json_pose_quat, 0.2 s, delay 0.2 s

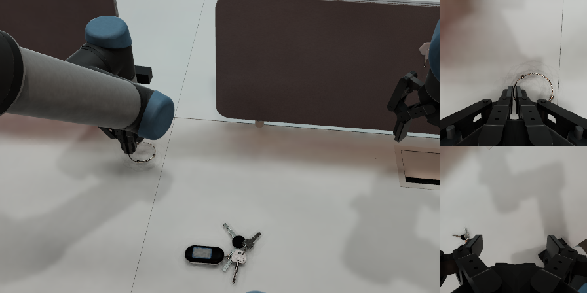R 327 -300 327, -4 1 -100, -65 -76 2, 85. L 551 213 40, 0 0 -100, -5 -100 0, 5. Camera -193 -70 868, 68 8 -73, 12 -99 0
{"right": {"position": [0.327, -0.300, 0.327], "rotation": [0.004, 0.938, -0.346, -0.020], "gripper": 0.085}, "left": {"position": [0.551, 0.213, 0.040], "rotation": [0.001, 1.000, -0.026, 0.000], "gripper": 0.005}}

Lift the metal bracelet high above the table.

{"left": {"position": [0.533, 0.190, 0.061], "rotation": [0.002, 1.000, -0.026, 0.001], "gripper": 0.000}}
